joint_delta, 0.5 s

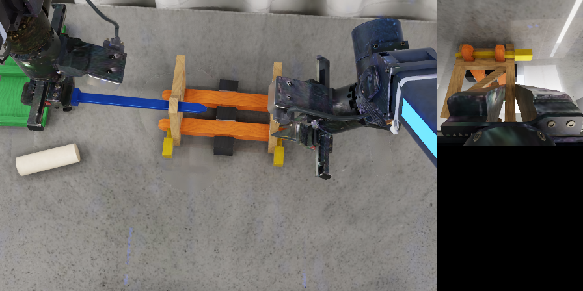R joints 7 143 102 -40 -44 -77, 467 -80 85, 3 68 -73, -100 6 1, 14. L joints -3 148 134 -78 3 91, 489 215 148, -1 -7 -100, 100 -8 -1, 22. Camera 163 2 834, 35 1 -94, 2 -100 0

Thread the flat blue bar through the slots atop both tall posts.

R500500500500499500486 L421512519499512423478
